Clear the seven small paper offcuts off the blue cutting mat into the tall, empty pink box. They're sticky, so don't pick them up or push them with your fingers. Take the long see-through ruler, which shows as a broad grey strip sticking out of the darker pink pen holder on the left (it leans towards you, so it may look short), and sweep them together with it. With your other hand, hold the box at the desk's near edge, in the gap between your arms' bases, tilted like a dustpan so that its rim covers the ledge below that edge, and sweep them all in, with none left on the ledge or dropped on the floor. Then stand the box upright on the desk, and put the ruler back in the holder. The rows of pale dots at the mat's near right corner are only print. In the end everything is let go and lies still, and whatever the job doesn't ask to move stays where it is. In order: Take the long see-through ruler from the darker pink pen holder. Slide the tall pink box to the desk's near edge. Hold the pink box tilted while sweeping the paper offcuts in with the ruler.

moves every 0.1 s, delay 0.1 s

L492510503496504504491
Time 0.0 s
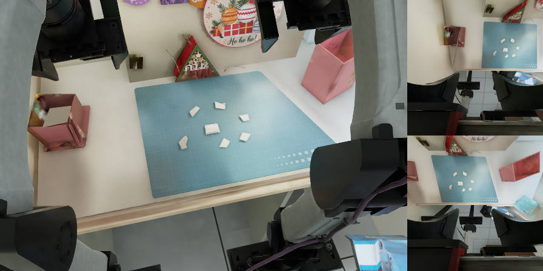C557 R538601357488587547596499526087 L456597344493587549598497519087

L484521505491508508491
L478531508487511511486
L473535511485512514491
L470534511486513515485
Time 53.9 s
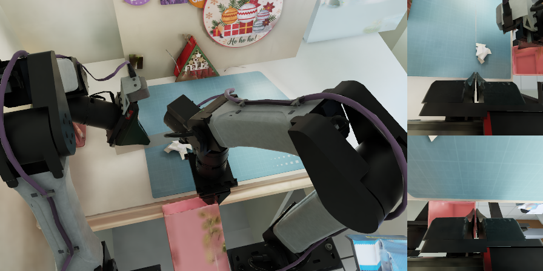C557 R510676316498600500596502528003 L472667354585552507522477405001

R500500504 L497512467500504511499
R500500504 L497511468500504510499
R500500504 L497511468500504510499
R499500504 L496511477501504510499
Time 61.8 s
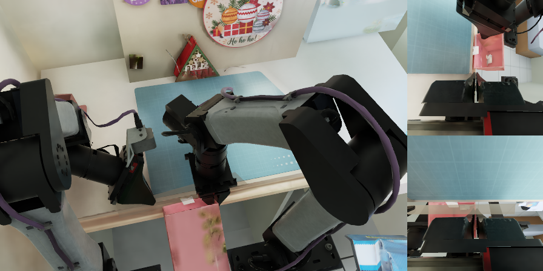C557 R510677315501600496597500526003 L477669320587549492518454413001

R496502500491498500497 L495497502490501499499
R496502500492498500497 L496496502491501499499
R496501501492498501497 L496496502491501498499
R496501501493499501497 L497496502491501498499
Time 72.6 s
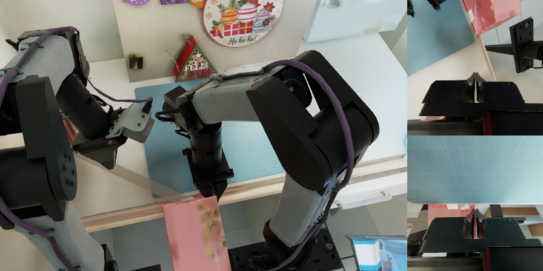C557 R510676316504598481596501527003 L460653331546583468474478406001

R499503500500496502497 L510501512503503494499
R499503499500496502497 L510501513503501494499
R499503500500496502497 L510502512503500494499
R499503500500496502497 L510502513503500494499
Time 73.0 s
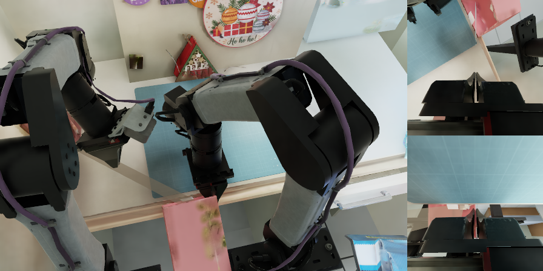C557 R510676316504598481596501527003 L461654332547581465469479407001

R499503500500495502497 L510502513503500494499
R499503500500496502497 L509500512503500495499
R499503500500496502497 L507498511503499496499
R499503499500495502497 L506497510504498496499
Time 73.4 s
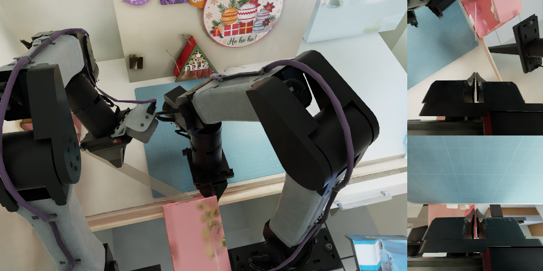C557 R510676316504598481596501527003 L463656333548580464466479408001

R499503500500496502497 L505497509503498496499
R499503500500496502497 L505497509503498496499
R499503500500496502497 L505497508503498496499
R499503500500496502497 L504497507502498497499
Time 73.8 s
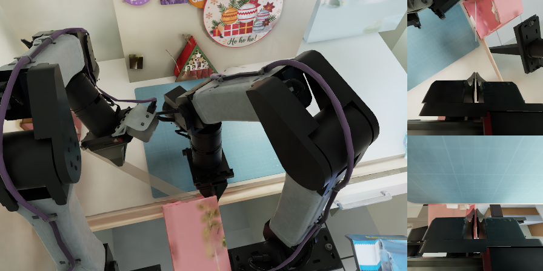C557 R510676316504598481596501527003 L463656334549580465466481408001

R499503499500496502497 L502498505
R499503499500496502497 L501499503
R499503500500496502497
R499503500500496502497
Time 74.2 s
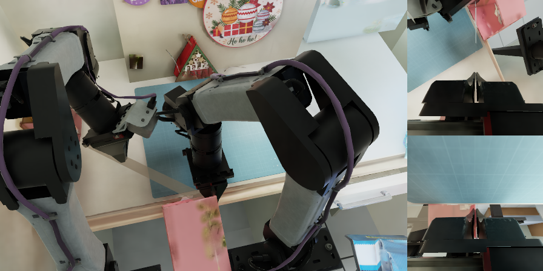C557 R510676316504598481596501527003 L464655336551580467467483407001

R499503500500496502497
R499503500500496502497 L495494497500498501499
R499503499500496502497 L490488495500496501499
R499503499500496502497 L487483492500494501499
R499503499500496502497 L485478488500492502499
R499504497501497502497 L486475480499488502499
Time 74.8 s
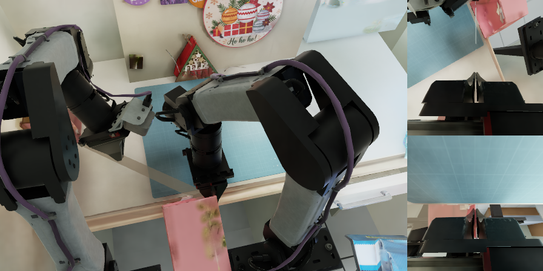C557 R510676316504598481596501527003 L462655337552580470470484406001

R500504494503498502497 L488473474499485502499
R501504491505499502497 L490475468498481503499
R501505488507500503497 L493481462496478502499
R502506485508501503497 L497488461495477501499
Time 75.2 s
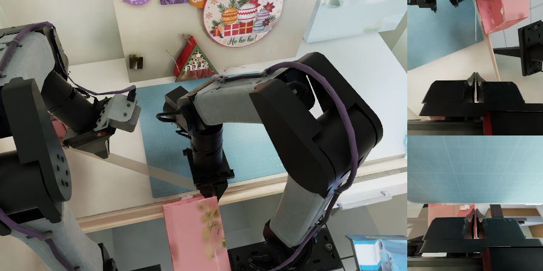C557 R510676316503599484596502526003 L456649334554582482484489402001

R503508483508501502497 L498493463495476501499
R504510480507501502497 L501499468497478500499
R505512479506500501497 L502504473499479501499
R507513480507500501497 L501504483500485501499
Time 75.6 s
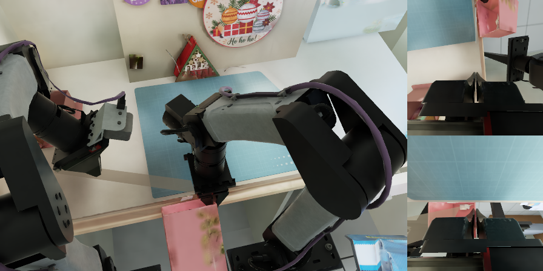C557 R509677314499600495597503526003 L455647323556582491506485401001

R508515482507500500497 L500503492501490501499
R509517485508500500497 L499501498501494501499
R509519488509500500497 L500502498501496501499
R509519490510500500497 L500502496500496501499
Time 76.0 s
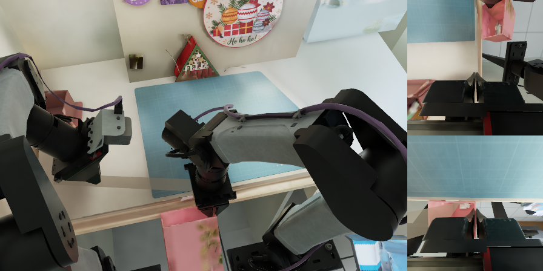C557 R509680311495600504597504526003 L455647321557582496514485402001

R509518494511500499497 L500501496500497501499
R506513493508500500497 L500500497
R503508495506500502498
R501507496505499503498
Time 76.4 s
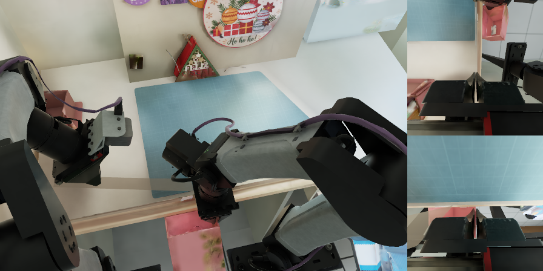C557 R511686311498599515597498524003 L455647321556582497516485402001

R500505497503497503498
R500503497501496502498
R500502495500495502498
R500501494499495502498
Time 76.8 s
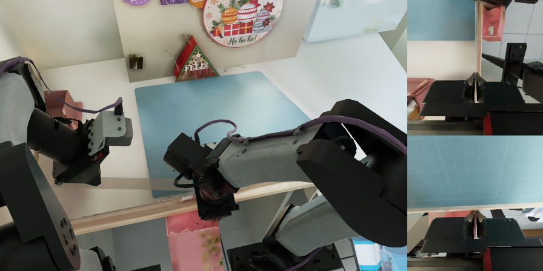C557 R511687313497598520598498522003 L455647320556583497517486402001

R499501494499495502498
R500501493499495501498
R500501493499495501498
R500501493499495502498
